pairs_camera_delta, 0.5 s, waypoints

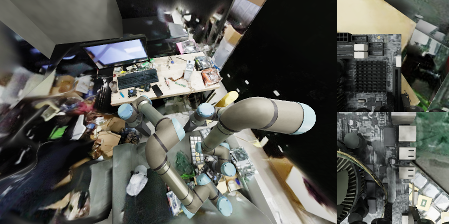R 346 471 840, -5 42 91, -66 -69 29, 20. L 289 612 777, -1 39 92, -75 60 -27, 10. Camera 874, 1 -39 -92

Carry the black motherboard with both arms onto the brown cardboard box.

R: position x=+11 y=+13 z=+5 rotation rx=+0.1 ry=-0.1 rz=-0.1 grip=-20 | L: position x=+13 y=+12 z=+8 rotation rx=+0.0 ry=-0.3 rz=-0.6 grip=-10
